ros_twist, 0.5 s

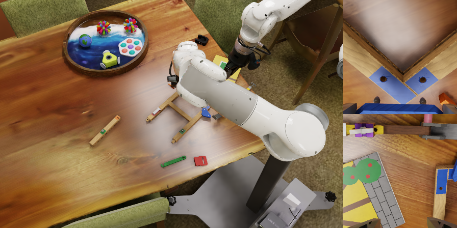R 357 -37 184, 9 15 -98, -4 99 15, 31. L 513 70 68, 19 -18 -97, 68 74 0, 58. Camera -33 693 1204, 36 -36 -86, -71 -70 0

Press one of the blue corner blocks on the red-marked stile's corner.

right_twist: {linear: {x: 0.000, y: 0.000, z: 0.000}, angular: {x: 0.00, y: 0.00, z: 0.00}}
right_gripper: {position: 0.032}
left_twist: {linear: {x: 0.000, y: 0.000, z: -0.014}, angular: {x: 0.00, y: 0.00, z: 0.00}}
left_gripper: {position: 0.052}
